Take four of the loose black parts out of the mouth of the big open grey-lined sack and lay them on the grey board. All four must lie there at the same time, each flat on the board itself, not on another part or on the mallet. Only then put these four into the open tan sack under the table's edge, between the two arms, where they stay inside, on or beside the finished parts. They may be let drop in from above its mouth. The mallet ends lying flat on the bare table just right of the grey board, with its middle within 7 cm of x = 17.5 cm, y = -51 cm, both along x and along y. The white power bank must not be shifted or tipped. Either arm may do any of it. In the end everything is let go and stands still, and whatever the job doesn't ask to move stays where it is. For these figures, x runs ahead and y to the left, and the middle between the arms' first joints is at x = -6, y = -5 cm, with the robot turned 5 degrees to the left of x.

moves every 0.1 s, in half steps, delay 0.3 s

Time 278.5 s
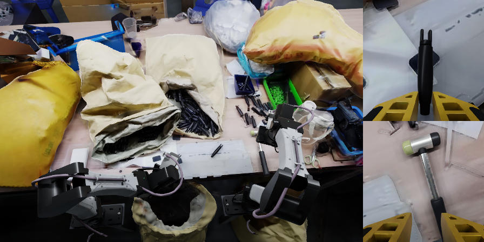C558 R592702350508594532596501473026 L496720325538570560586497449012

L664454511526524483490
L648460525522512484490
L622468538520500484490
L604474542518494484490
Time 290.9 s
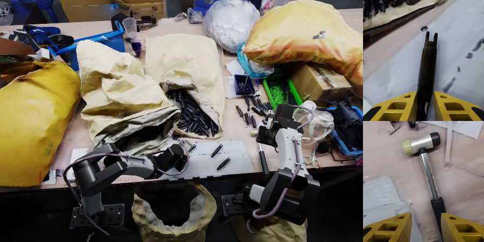C558 R592702350508594532596501473026 L507727345551566555573500431014

L521490492504508496490
L515490494504506496490
L508492499
L504492500
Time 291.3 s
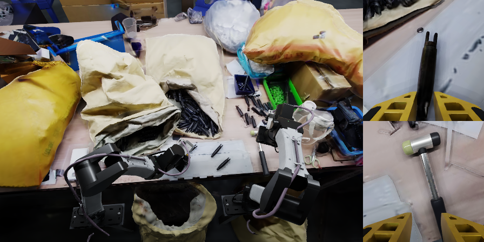C558 R592702350508594532596501473026 L509727344552566554571501429014

L502494502
L502496502
L502496502
hold
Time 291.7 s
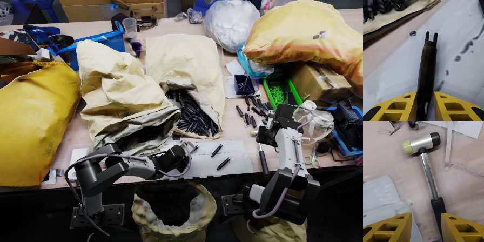C558 R592702350508594532596501473026 L510727344554565554570502428014

hold
hold
L500498500500498500514
L500498500500498500509
L500498500500498500507
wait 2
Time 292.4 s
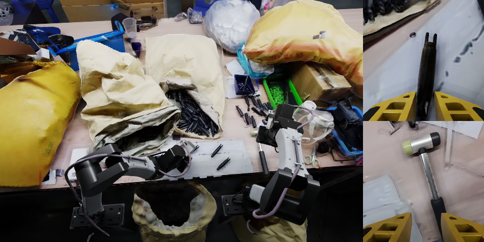C558 R592702350508594532596501473026 L510726344554565554570502428024

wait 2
L498478500500500496500
L494456497503500492500
L463436490506488487500
L429422484506478481500
L372446477500458484500
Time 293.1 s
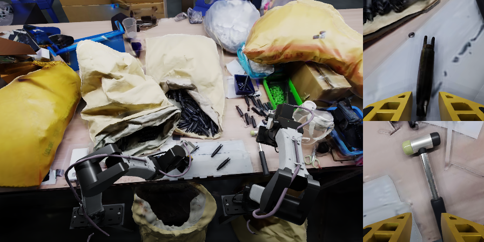C558 R592702350508594532596501473026 L510726343554565554569502428023

L337470479495440487500
L315484480491428489500
L306486486491422487500
L305486493496422485500
